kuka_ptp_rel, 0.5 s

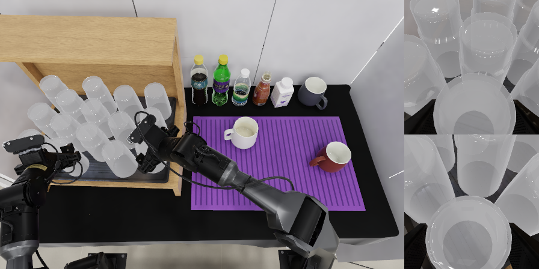R joints 55 112 -108 -1 49 0, 296 144 223, 37 57 -73, 83 -55 0, 66. L joints 15 54 -51 -3 40 4, 281 379 243, 74 18 -64, 24 -97 0, 60. Camera -1 -5 865, 46 0 -89, -1 -100 -1

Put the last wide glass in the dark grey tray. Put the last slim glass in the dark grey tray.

R: PTP_REL {A1 0.03, A2 -0.08, A3 -0.04, A4 -0.06, A5 -0.09, A6 -0.21}
R: GRIP(76.4)
L: PTP_REL {A1 0.23, A2 0.16, A3 -0.42, A4 -0.10, A5 0.55, A6 0.35}
L: GRIP(74.7)
